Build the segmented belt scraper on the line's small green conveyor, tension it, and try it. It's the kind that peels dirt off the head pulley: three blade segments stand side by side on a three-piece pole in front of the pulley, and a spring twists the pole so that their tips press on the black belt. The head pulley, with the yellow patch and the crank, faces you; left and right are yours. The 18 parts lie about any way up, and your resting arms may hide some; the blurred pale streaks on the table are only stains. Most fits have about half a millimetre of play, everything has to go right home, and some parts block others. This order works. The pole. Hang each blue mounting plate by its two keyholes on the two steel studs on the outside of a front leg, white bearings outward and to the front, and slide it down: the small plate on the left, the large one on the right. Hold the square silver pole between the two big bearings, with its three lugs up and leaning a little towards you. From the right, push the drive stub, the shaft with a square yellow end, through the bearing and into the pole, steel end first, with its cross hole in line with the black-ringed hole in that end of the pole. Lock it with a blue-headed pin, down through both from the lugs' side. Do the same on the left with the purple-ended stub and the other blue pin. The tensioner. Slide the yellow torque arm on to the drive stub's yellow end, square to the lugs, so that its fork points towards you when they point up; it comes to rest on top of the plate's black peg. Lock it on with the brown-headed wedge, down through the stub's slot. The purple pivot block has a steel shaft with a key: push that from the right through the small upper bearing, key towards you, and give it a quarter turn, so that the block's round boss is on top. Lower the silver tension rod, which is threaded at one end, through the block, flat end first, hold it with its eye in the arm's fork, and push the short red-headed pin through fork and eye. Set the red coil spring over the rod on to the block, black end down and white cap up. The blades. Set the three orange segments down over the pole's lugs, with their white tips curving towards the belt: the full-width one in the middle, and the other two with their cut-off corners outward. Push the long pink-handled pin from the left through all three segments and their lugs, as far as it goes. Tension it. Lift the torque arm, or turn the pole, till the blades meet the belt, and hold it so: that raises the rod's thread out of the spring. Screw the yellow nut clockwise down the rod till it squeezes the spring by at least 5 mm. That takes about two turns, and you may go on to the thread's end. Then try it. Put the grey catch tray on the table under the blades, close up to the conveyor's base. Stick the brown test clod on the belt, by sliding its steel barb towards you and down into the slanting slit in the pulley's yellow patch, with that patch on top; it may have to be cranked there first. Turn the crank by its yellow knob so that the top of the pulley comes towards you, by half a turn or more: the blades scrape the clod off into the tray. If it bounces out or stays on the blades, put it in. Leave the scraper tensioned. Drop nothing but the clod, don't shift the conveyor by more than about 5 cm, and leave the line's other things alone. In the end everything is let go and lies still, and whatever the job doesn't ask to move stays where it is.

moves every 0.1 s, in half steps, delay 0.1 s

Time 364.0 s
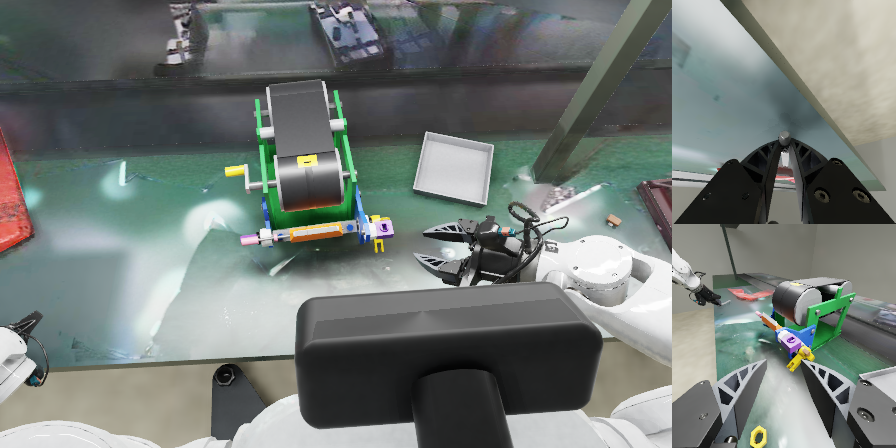C560 R536677340418540540545501590043e628614255 L348714311451579536441501420016e389588255

L500474500
L498470502
L498476502
L500488502
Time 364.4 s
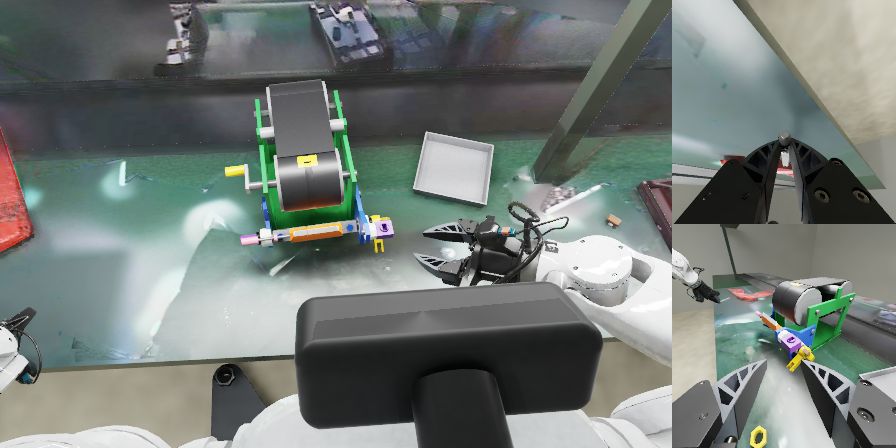C560 R536677340418540540545501590043e628614255 L348709311451580536440500420016e388588248

L500496502
hold
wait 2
L506498506502498498490e500500500
L524492528507496492490e500498504
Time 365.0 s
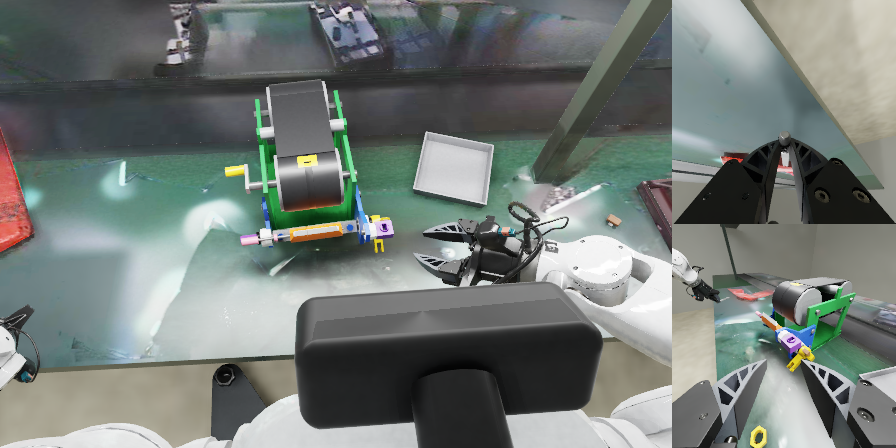C560 R536677340418540540545501590043e628614255 L348708311451579537441501419016e388588246

L552484554513494487490e499498510
L580472586522492480490e501496516
L608462607526488472490e500496520
L633450620529488466490e502496522
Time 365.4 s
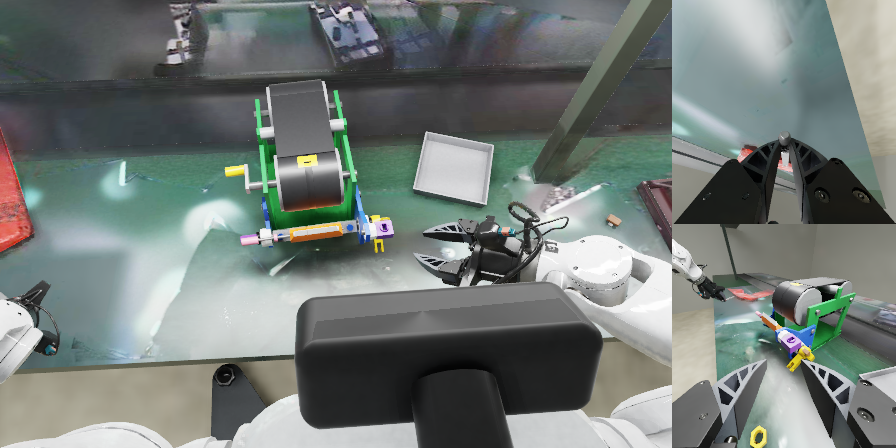C560 R536677340418540540545501590043e628614255 L360704324458580543448517417016e388587248

L659440620527490460490e502496526
L680428612526492454490e502496526
L699414605522492450490e504496528
L712400590518496447490e504496530
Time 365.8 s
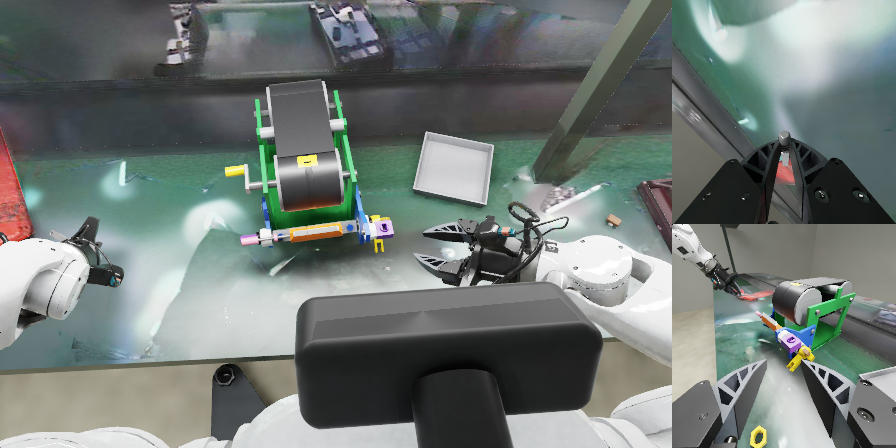C560 R536677340418540540545501590043e628614255 L393690347478580555466547419016e389586253

L724394567514500445490e506498531
L726388541510504447490e506498531
L722384515506508448490e506500531
L712386488500512452490e506500529
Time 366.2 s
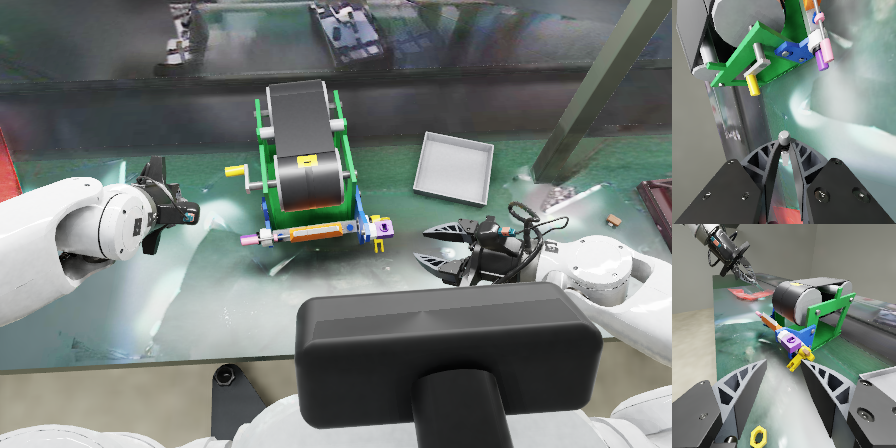C560 R536677340418540540545501590043e628614255 L438668360509578562489563423016e389586258

L695390467497516458490e506500529
L674400449495518463490e506502527
L649412439492518469490e506502523
L623428435492516475490e506502521
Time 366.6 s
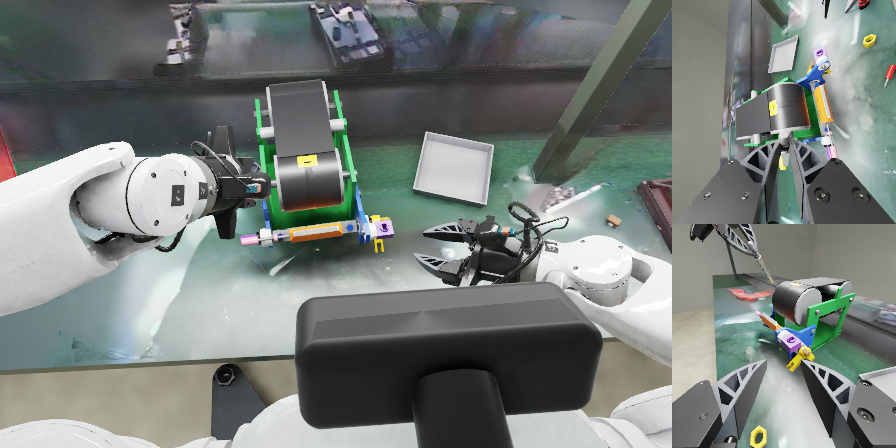C560 R536677340418540540545501590043e628614255 L475646352537573558500562422016e391586263

L597444439493514481490e505502516
L568460451495512486490e503502510
L538476471497508492490e502502506
L515492489e502502504
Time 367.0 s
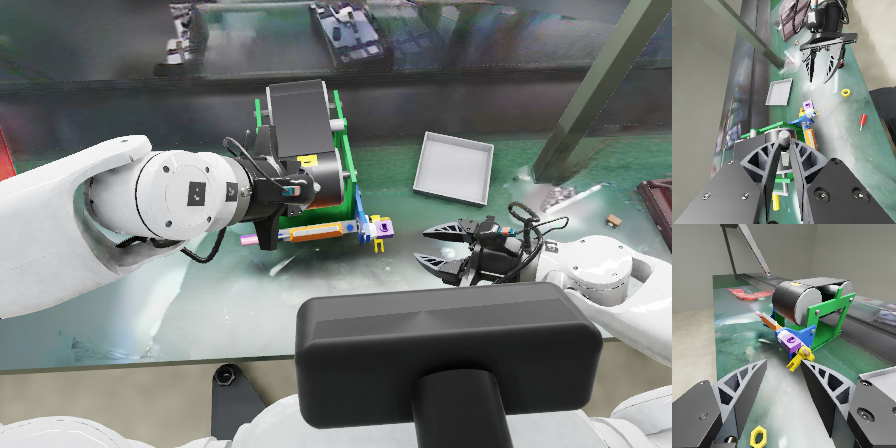C560 R536677340418540540545501590043e628614255 L492636342551570551501559419016e391586266

L504500496
hold
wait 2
L508506503496500500490e503504510
L521518514486500495490e513516535
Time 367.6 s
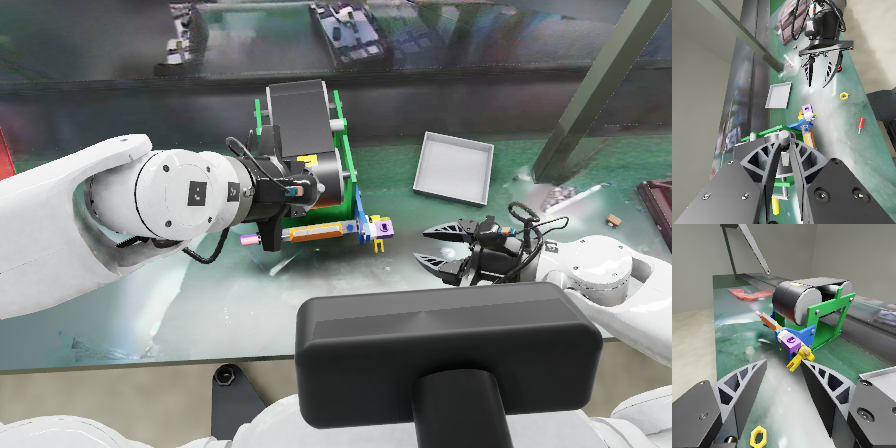C560 R536677340418541540545501590043e628614255 L494635341552570550500558419016e392587267

L542534529475500488490e527536562
L568548535465500479490e542560579
L590554529456498473490e558582583
L601552520452498466490e567596571
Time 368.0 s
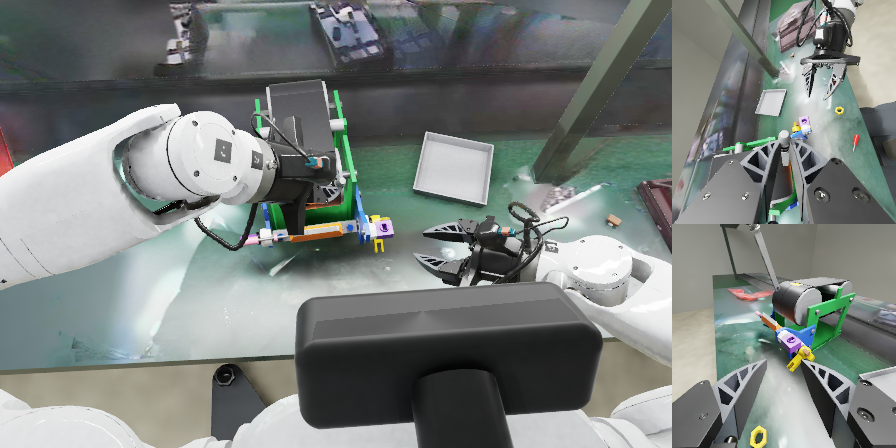C560 R536677340418541540545501590043e628614255 L503641347559572537506541409016e398595278

L601544512453496464490e570600553
L584536504458496469490e562586533
L554524500471498480490e543556517
L524512500487498491490e520526506
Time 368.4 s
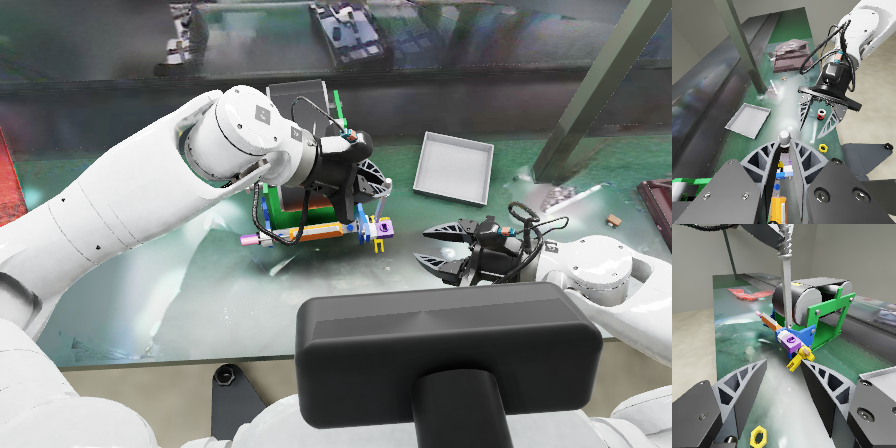C560 R536677340418541540545501590043e628614255 L521649349573566518514511402016e409611288

L506504498
hold
hold
hold
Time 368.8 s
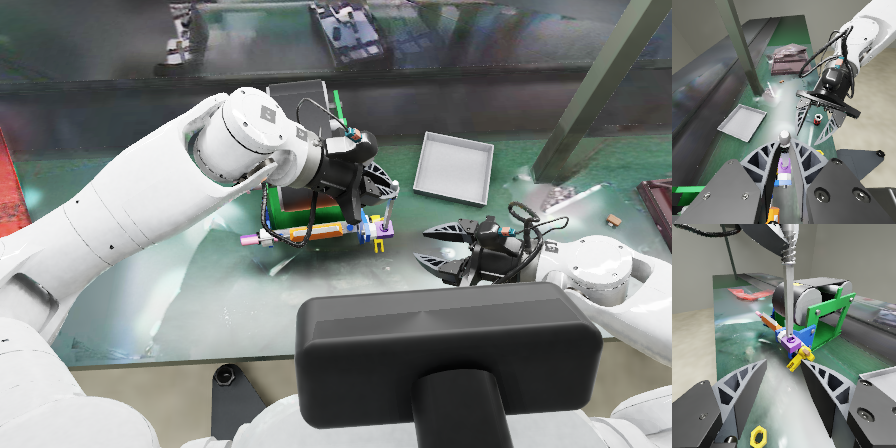C560 R536677340418541540545501590043e628614255 L522650349575564516514507401016e411614289

hold
L502504502502500502490
L502508502
L504510500502502502490
L504508500
L502508500
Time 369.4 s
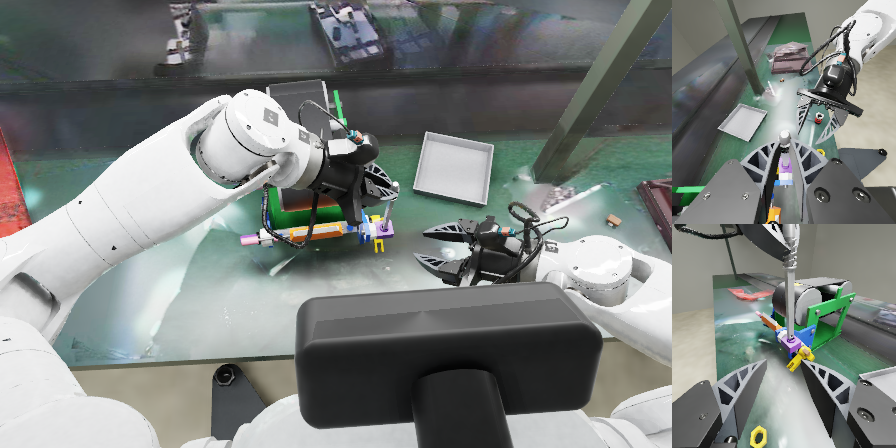C560 R536677340418541540545501590043e628614255 L523651349574565516514508401016e412614289

L500510500
L500512502
L500512502
L500508502
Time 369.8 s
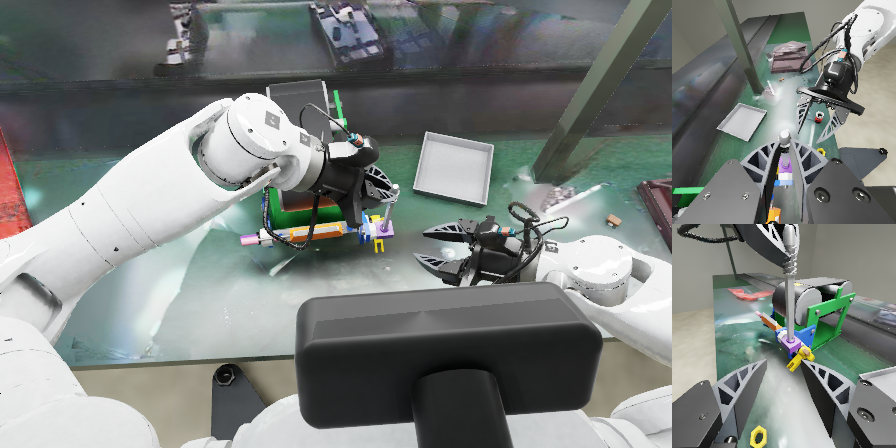C560 R536677340418541540545501590043e628614255 L523652349574565516514508401016e412614289

L500504500
hold
hold
L500514502
L500526502
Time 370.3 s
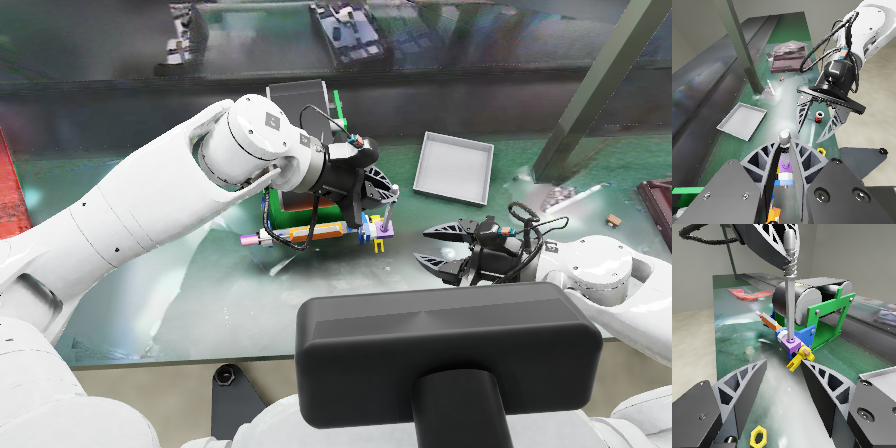C560 R536677340418541540545501590043e628614255 L523653349574565516514509401016e412614289

L500534502
L500522500
L500522500
L500524502
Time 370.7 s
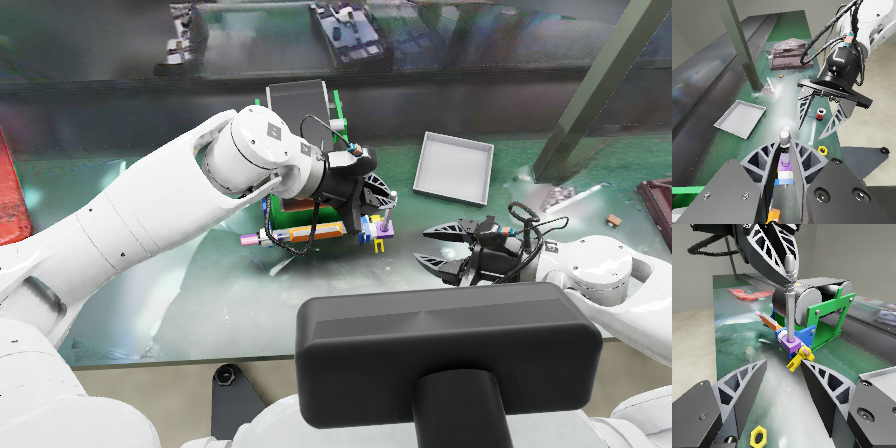C560 R536677340418541540545501590043e628614255 L523658350574565516514509401016e412616288

L500528502
L500524502
L500522500
L500520500
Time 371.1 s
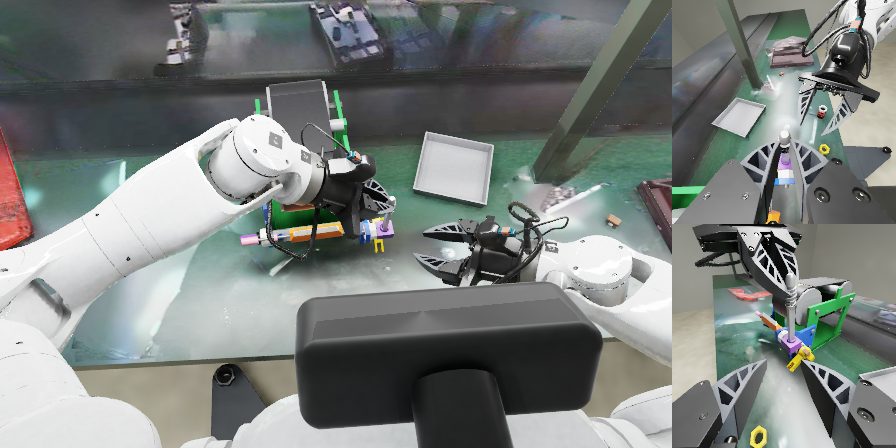C560 R536677340418541540545501590043e628614255 L523662350574565516514509401016e413617288

L500520502
L500518502
L500516500
L500514500
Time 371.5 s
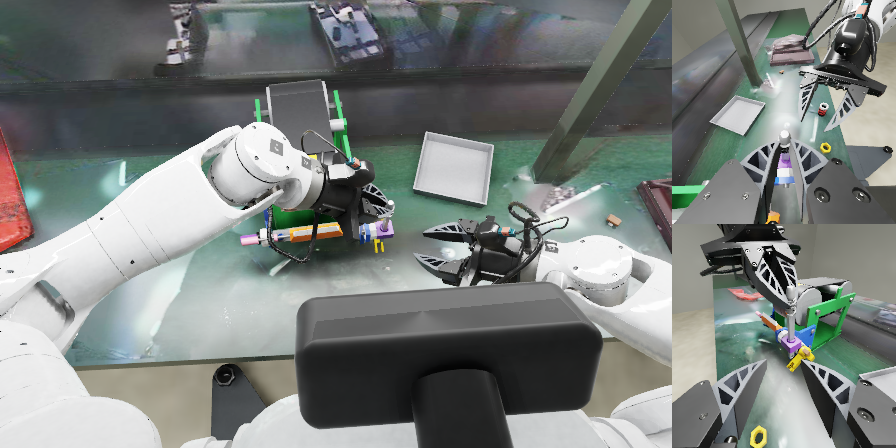C560 R536677340418541540545501590043e628614255 L522666350574565516514508401016e413618288

L500512502
L500510502
L500510500
L500512500
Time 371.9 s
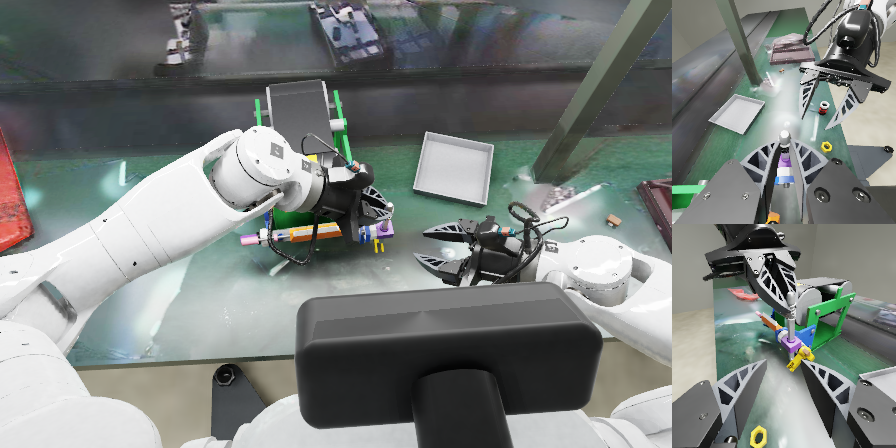C560 R536677340418541540545501590043e628614255 L522667351574565516514508401016e414619288

L500514500
L500512500
L500512500
L502512502
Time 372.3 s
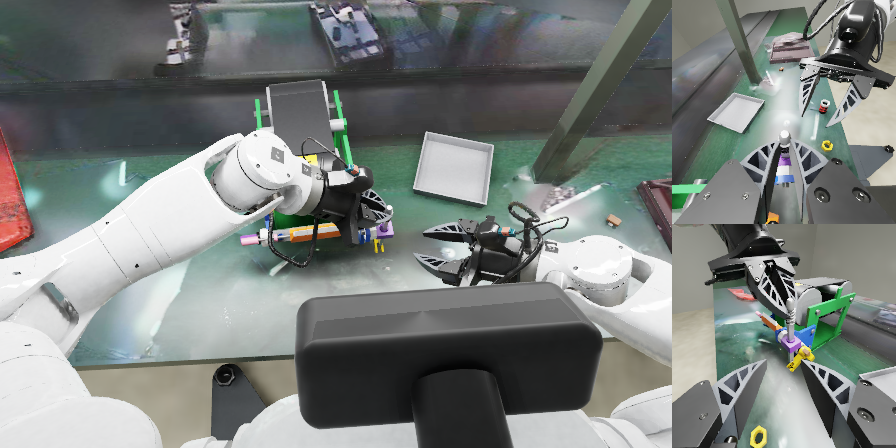C560 R536677340418541540545501590043e628614255 L522669351574565516514508401016e414619287

L500512502
L500512500
L500510500
L500508500
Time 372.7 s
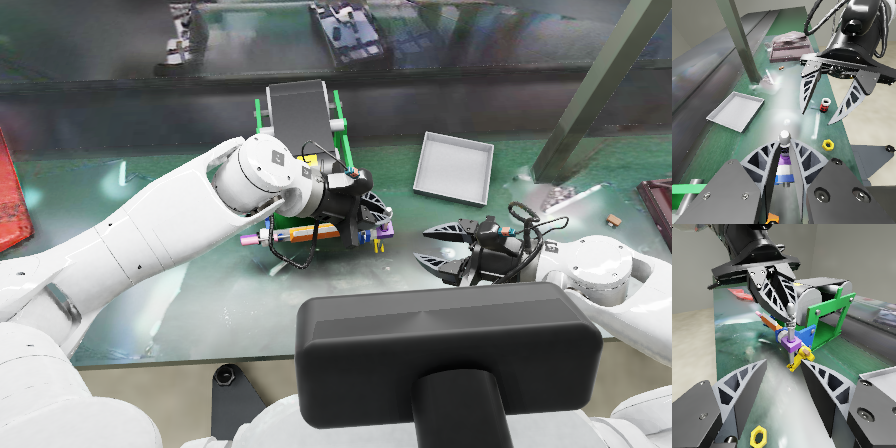C560 R536677340418541540545501590043e628614255 L522671351574565516514508401016e414620287

hold
hold
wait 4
L500504500
L500508500
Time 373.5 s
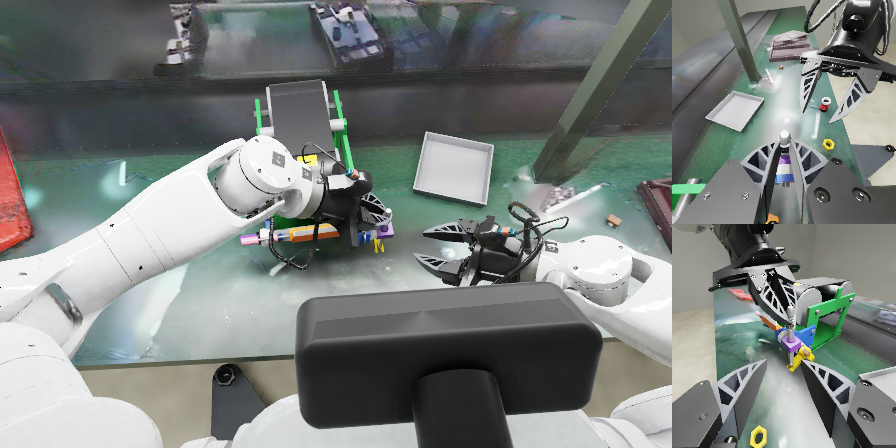C560 R536677340418541540545501590043e628614255 L522672351574565516514508401016e415620287

L500510500
L500506500
L500506500
L500508500
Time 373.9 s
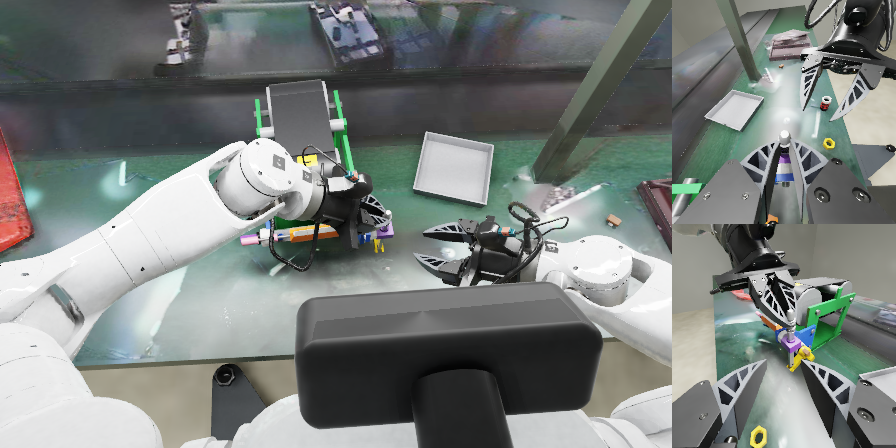C560 R536677340418541540545501590043e628614255 L522674351574565516514508401016e415620287

L500510500
L500506500
L500506500
L500508502
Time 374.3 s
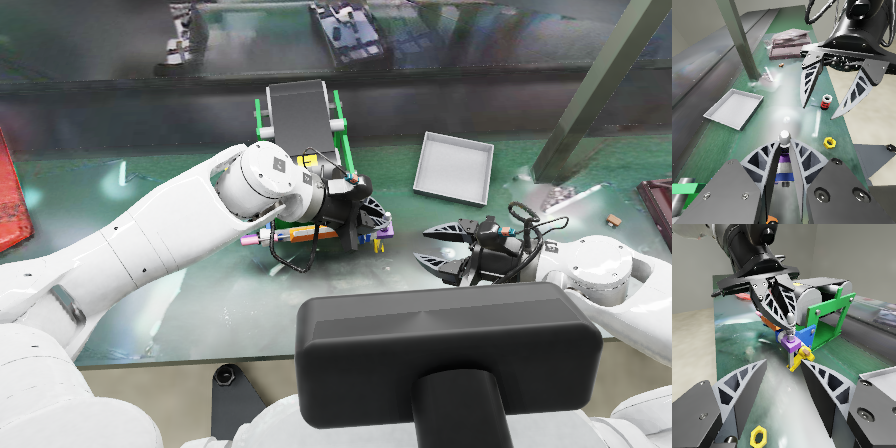C560 R536677340418541540545501590043e628614255 L522675351574565516514508401016e415621287

L500510500
L500508500
hold
hold
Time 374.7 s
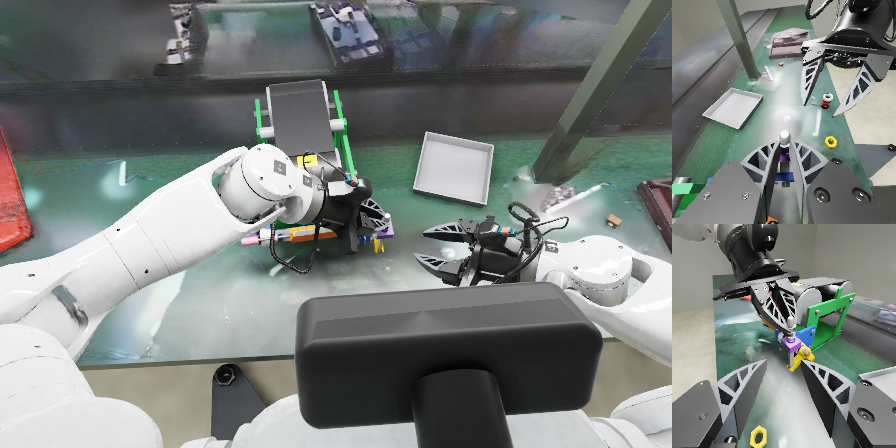C560 R536677340418541540545501590043e628614255 L522677351574565516514508401016e415621287

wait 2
R495512492496498496500e498504500
R484546471491498487500e494516500
R466582443483496481500e486532497
R454606420478494472500e478546496
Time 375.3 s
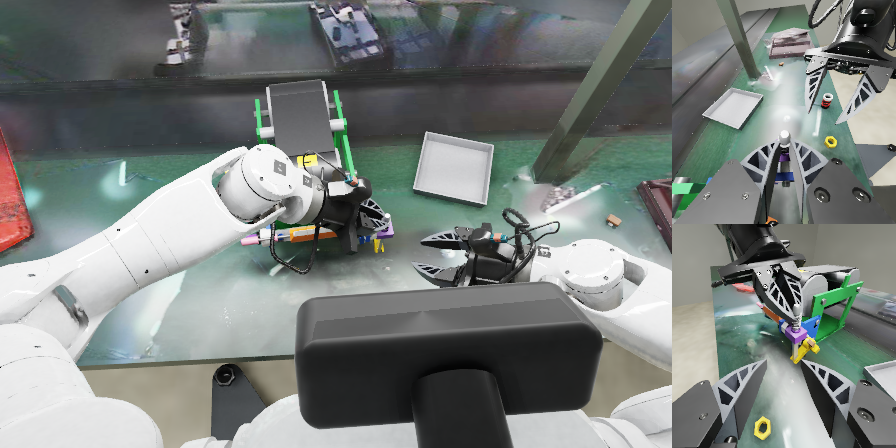C560 R535684336421548538544502590043e627616255 L522677351574565516514508401016e415621287

R449608410480494468500e472552496
R449594410486492467500e470552496
R454578416490492469500e470548496
R461550437494492477500e474538498
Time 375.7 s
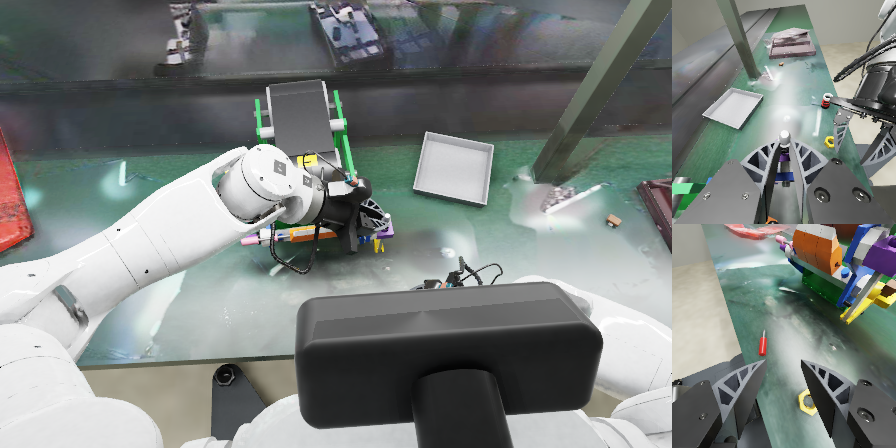C560 R527706319435571528541502591043e623625254 L522677351574565516514508401016e415621287

R473528460497494488500e482524499
R487508487e492510499
R494500498
hold
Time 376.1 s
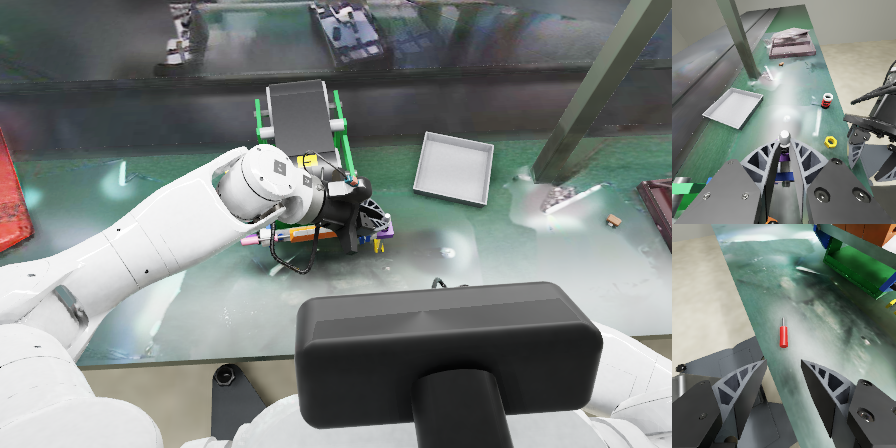C560 R524712312440577524538501592043e619630254 L522677351574565516514508401016e415621287

hold
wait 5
R481506509500502500493
R465510515500504500493
R465508515500504500495
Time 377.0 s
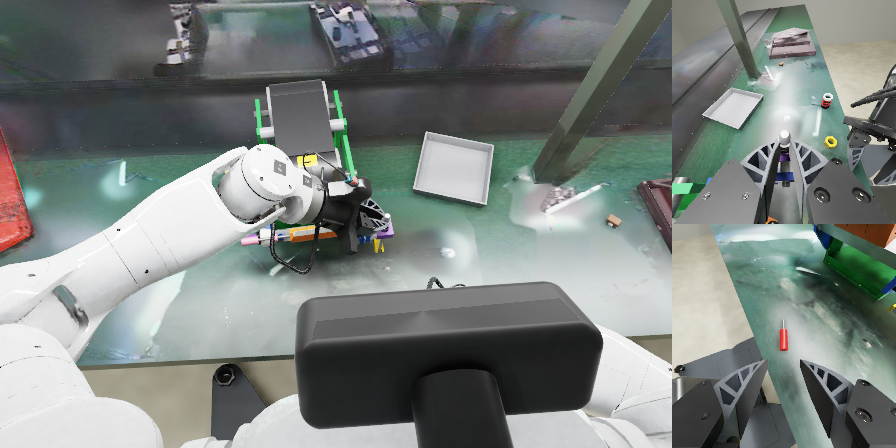C560 R521712313441577525539500592039e618632254 L522677351574565516514508401016e415621287

R473512512
R479514510
R483514509
R487510507500502500500
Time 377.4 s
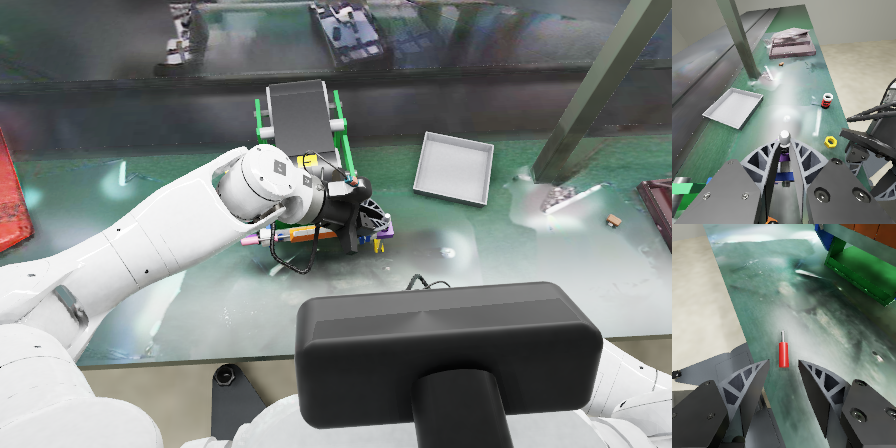C560 R516714316441577526540500592037e613637256 L522677351574565516514508401016e415621287

R490508503
R492510503
R494512504
R494510504
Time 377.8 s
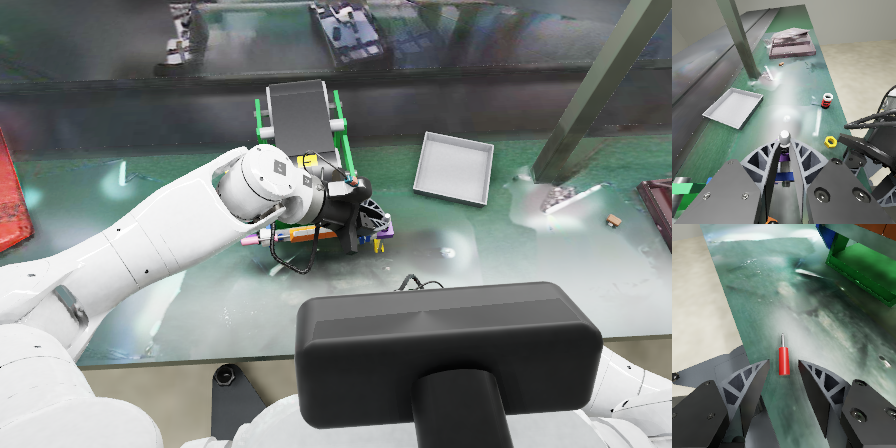C560 R514716316441577526541500591037e611639256 L522677351574565516514508401016e415621287

R494510504
R496506504
hold
hold
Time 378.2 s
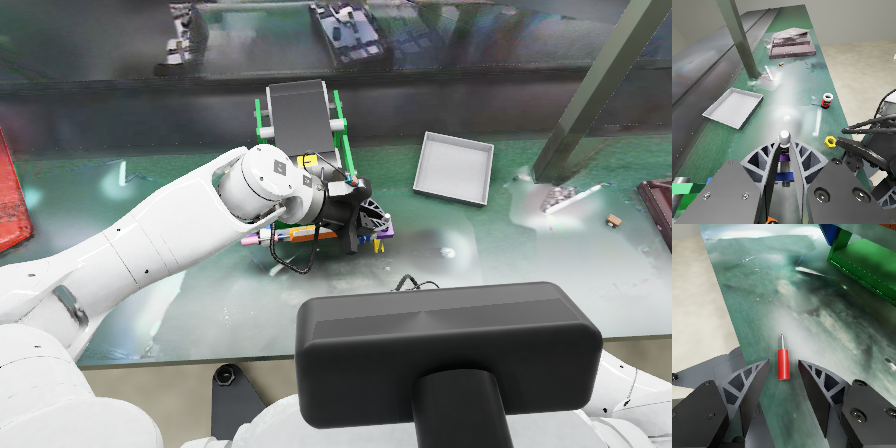C560 R512717317441577526541500591037e610640257 L522677351574565516514508401016e415621287

hold
hold
R500500500500500500463
R500500500500500500463
R500500500500500500478
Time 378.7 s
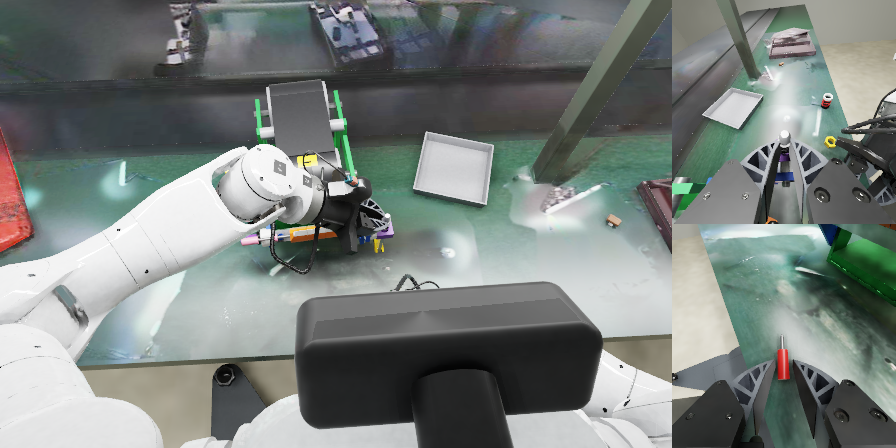C560 R513718317442577526541500591018e610640257 L522677351574565516514508401016e415621287

R500500500500500500488
R500500500500500500488
R500500500500500500488
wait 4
R500480500
R500460500
R502448502
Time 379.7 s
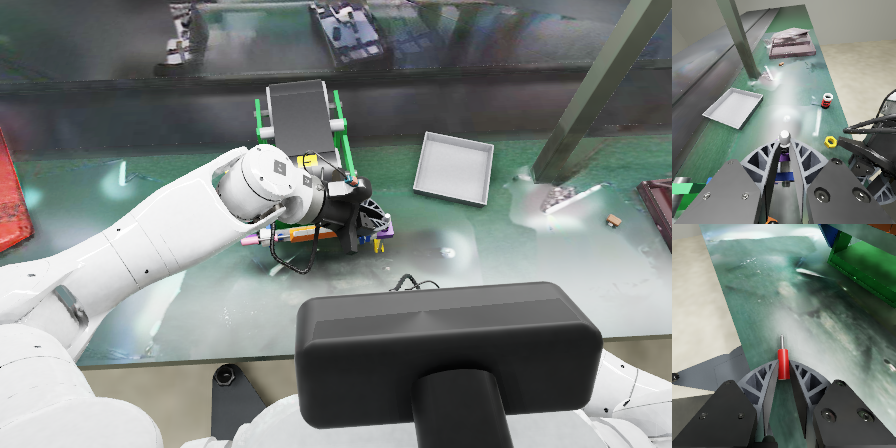C560 R512715317442577526541500591012e610639257 L522677351574565516514508401016e415621287

R504448502
R502470502
R502490502
R504500500
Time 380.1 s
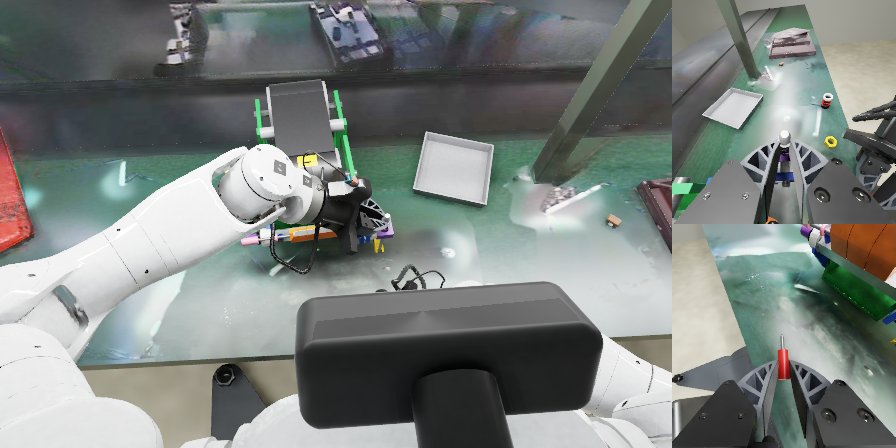C560 R512707317441577526541500591012e612638257 L522677351574565516514508401016e415621287

hold
R504500500
R504500500
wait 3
R505502508502498500490e502498502
R520508532506496502490e508492507
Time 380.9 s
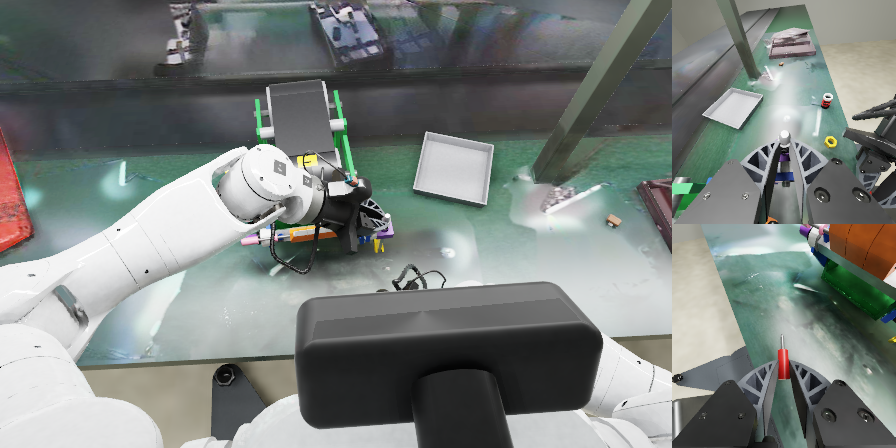C560 R512707317441577526541500591012e613637257 L522677351574565516514508401016e415621287

R543512561514492503490e513486513
R570516584518486501490e519478517
R592516587520480500490e520474522
R610514587520476496490e522470522
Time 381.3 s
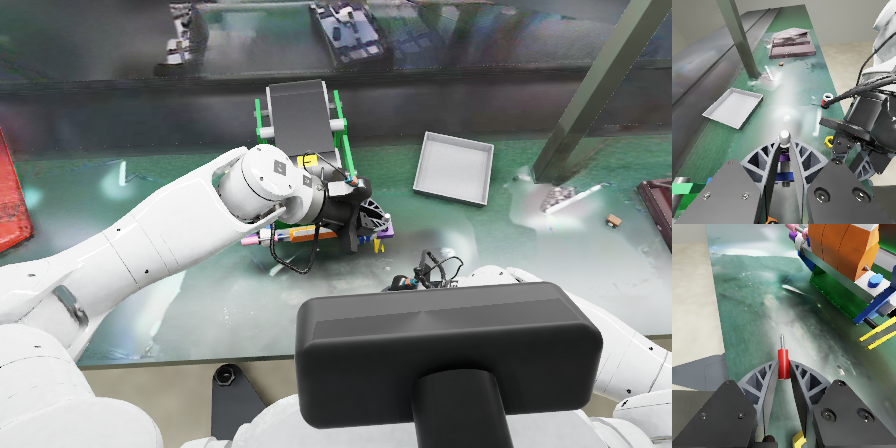C560 R521709328436572527532493594012e615634259 L522677351574565516514508401016e415621287

R619510571519474489490e521470520
R616506557517476487490e519474515
R597504540511480489490e513478511
R564504523505488492490e507486509
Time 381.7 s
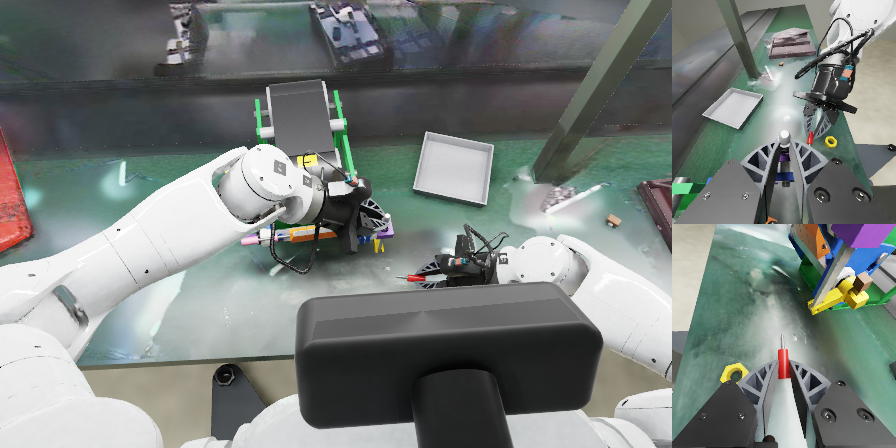C560 R542711340435572524513479597012e619629263 L522677351574565516514508401016e415621287

R529500512502496496490e504494504
R508500503
hold
hold
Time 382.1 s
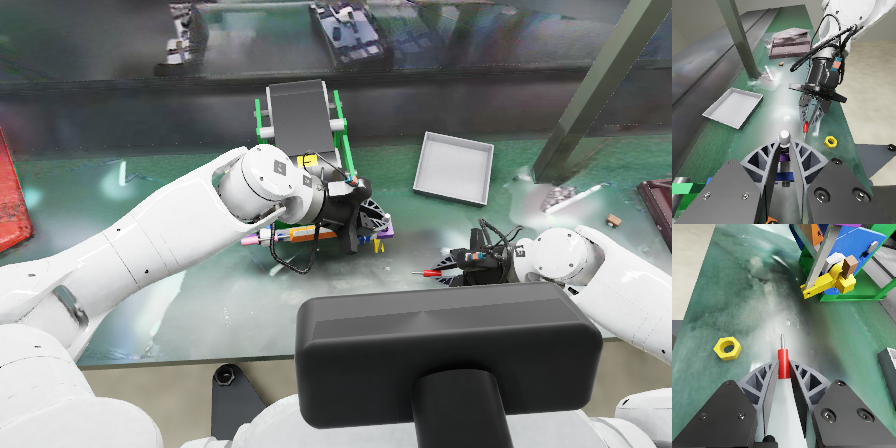C560 R548711343436573523510478597012e619628264 L522677351574565516514508401016e415621287

hold
R483492519506490500490e489512511
R448474556520472500490e461534537
R417456586530460498490e439546562
R426460575524468498490e444536556
R463478539512486499490e470516530
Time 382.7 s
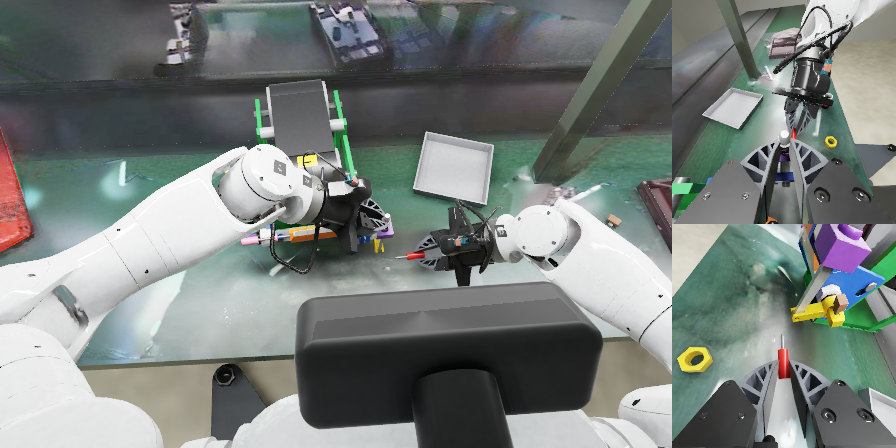C560 R538706353433572520489465593012e613633270 L522677351574565516514508401016e415621287

R491496511
hold
hold
hold
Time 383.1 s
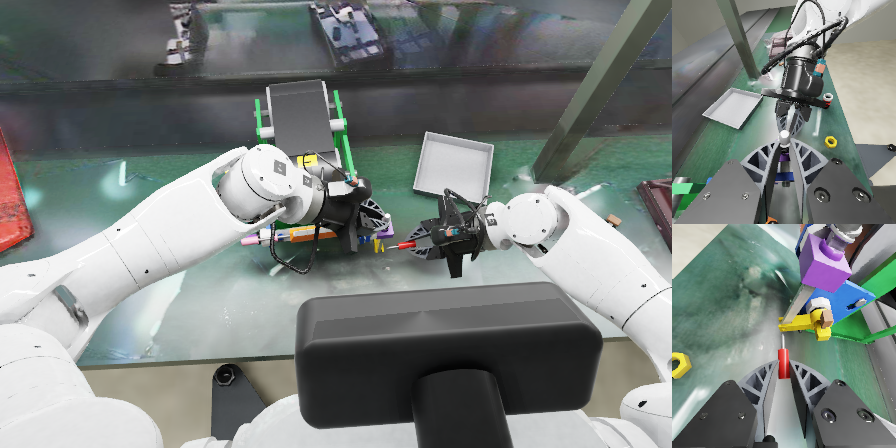C560 R536705356433571520486462591012e610635273 L522677351574565516514508401016e415621287

hold
hold
hold
hold
L500498500
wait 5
R494500498496502502490
R488500497494502504490
R490498499
R490498501
R490500499
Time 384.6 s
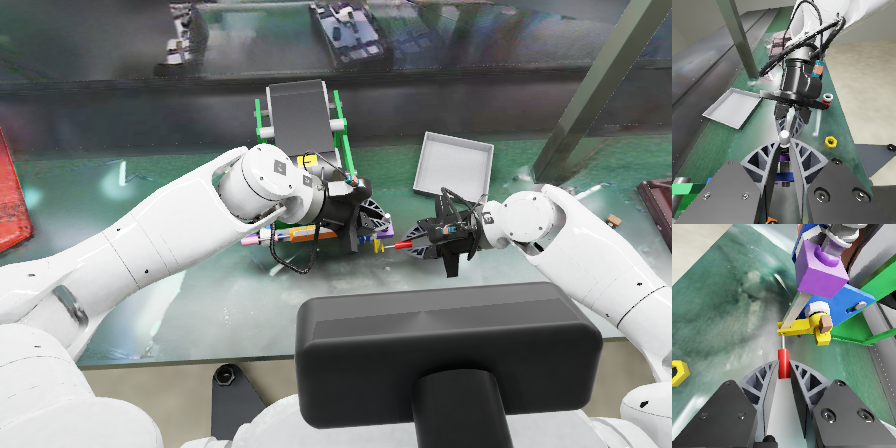C560 R534705356432571518487464592012e609635274 L522677351574565516514508401016e415621287

R488500497
R492500497
R494500498
hold
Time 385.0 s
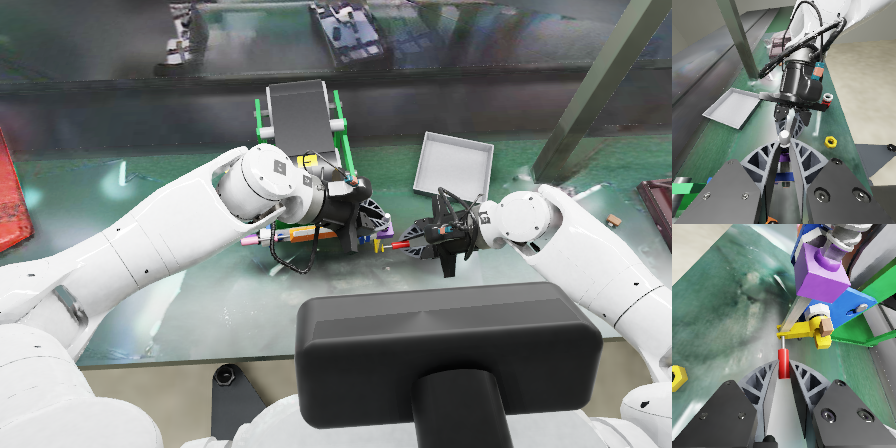C560 R532705356432571518487464592012e608636274 L522677351574565516514508401016e415621287

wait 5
R498500502
R496500502
R496502500
R496502500
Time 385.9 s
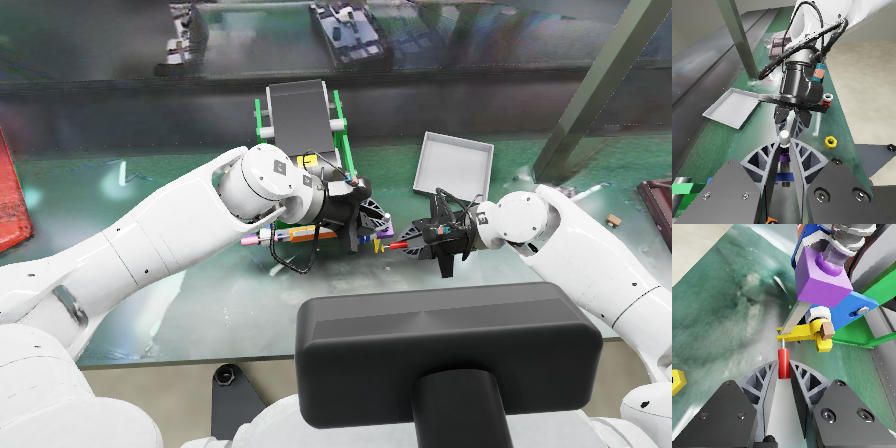C560 R531705355432571518487464592012e608636274 L522677351574565516514508401016e415621287

R496500500
R494500498
R496498498
R494498498
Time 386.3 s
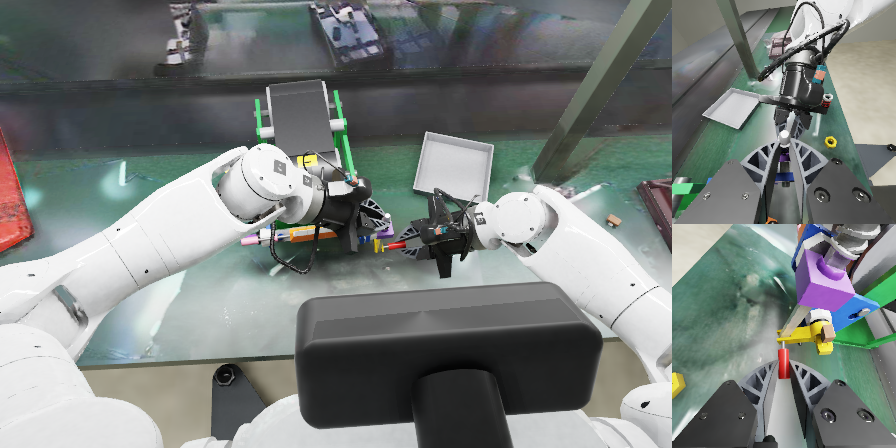C560 R531705355432571518487464592012e608636274 L522676351574565516514508401016e415621287

R494498500
R492498501
R492500501
R494500502
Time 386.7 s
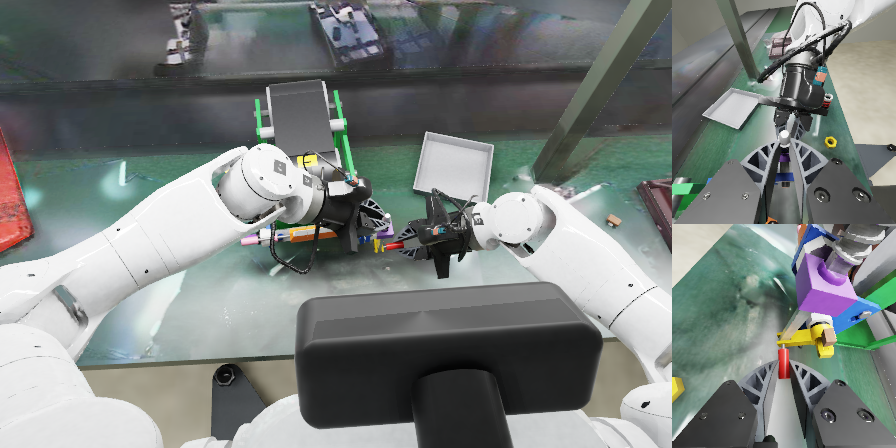C560 R529705355432571518487464592012e607636274 L522676351574565516514508401016e415621287

R496500502
R496502500
R496500500
R496500498
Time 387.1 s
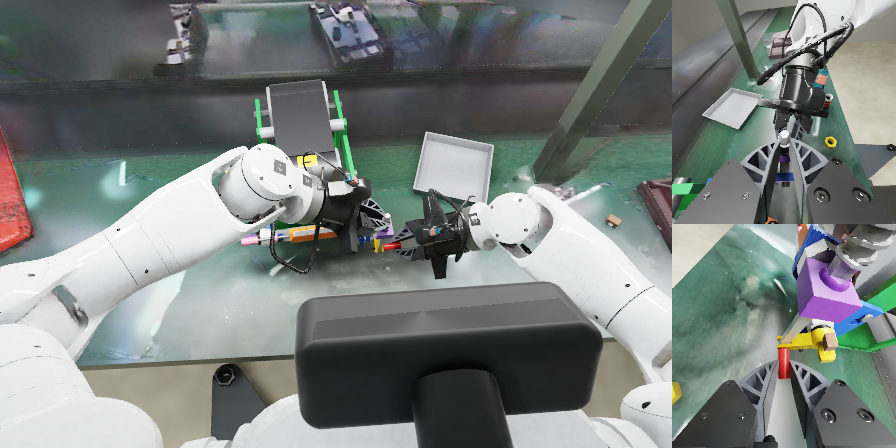C560 R528705355432571518487464592012e607637275 L522676351574565516514508401016e415621287

R498498498
hold
R500500500
hold
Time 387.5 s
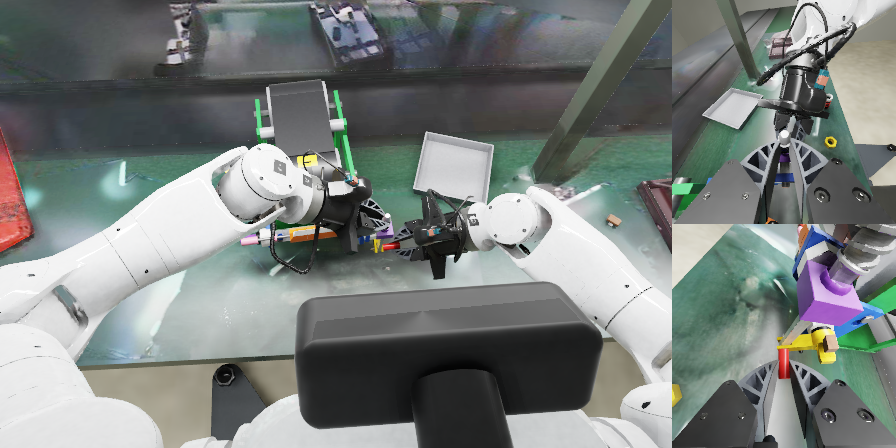C560 R528705355432571518487464592012e607637274 L522676351574565516514508401016e415621287

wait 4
R500500502500500500525 L500500500500500500524
R500500502500500500525 L500500500500500500524
R500500500500500500519 L500500500500500500520
hold
hold
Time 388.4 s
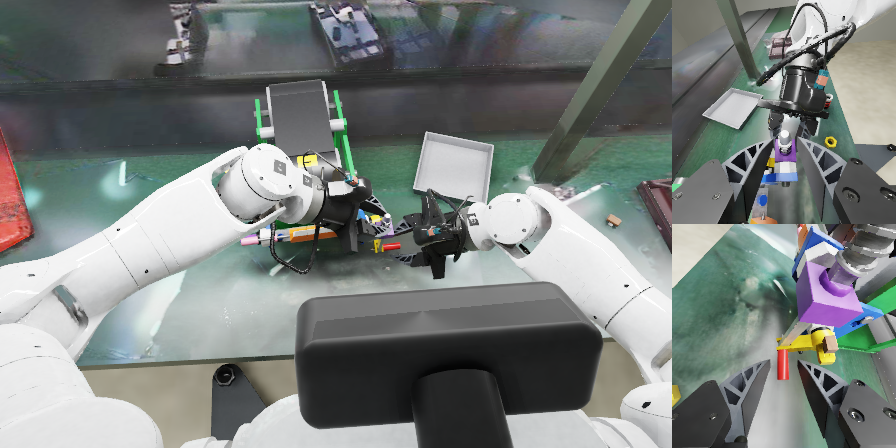C560 R528704355432571518487464592035e607637274 L522676351574565516514508401039e415621287

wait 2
R510492499 L490492499
R518484495 L482484497
R518484495 L484486497
R518484497 L484486495
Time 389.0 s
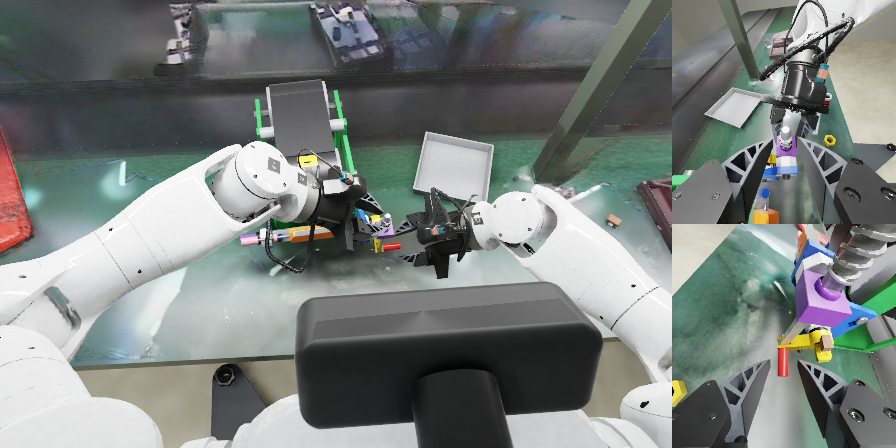C560 R529703354432570518487463592035e608636274 L520675351574565516514509401039e414620286

R520482496 L480482494
R526480496 L478478494
R525480494 L478480494
R524480496 L478480494
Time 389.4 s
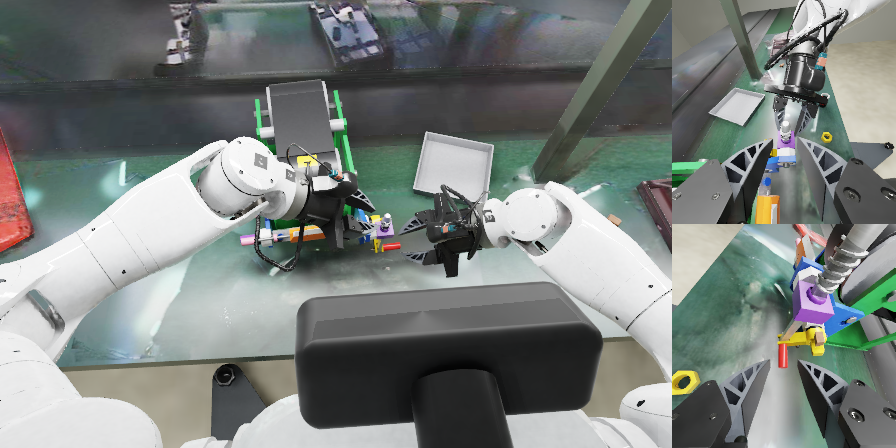C560 R533699353431570518487464592035e611634272 L516672350574565516514509401039e411618285

R518486497 L484486497
R510494499 L494492498
R504498498
hold
